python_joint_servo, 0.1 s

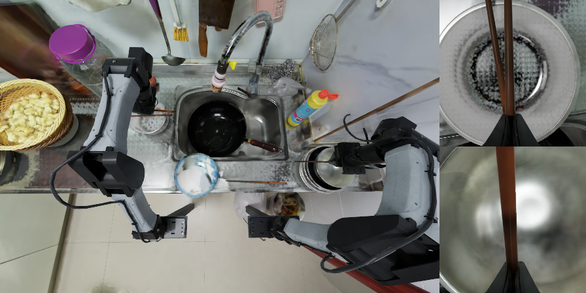R joints -39 98 82 -74 -1 52, 243 -423 129, 2 0 -100, -100 2 -2, 6. L joints -1 127 124 -81 -17 -85, 451 275 136, 9 29 -95, 99 -10 6, 6. Camera 151 0 704, 25 -1 -97, 0 -100 1
right.servo_j([-0.679, 1.709, 1.437, -1.287, -0.010, 0.914])
right.gripper.move(0.006)
left.servo_j([-0.011, 2.224, 2.157, -1.411, -0.301, -1.476])
left.gripper.move(0.006)

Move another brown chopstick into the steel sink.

right.servo_j([-0.679, 1.717, 1.418, -1.279, -0.005, 0.907])
right.gripper.move(0.000)
left.servo_j([0.016, 2.367, 2.287, -1.451, -0.341, -1.549])
left.gripper.move(0.000)
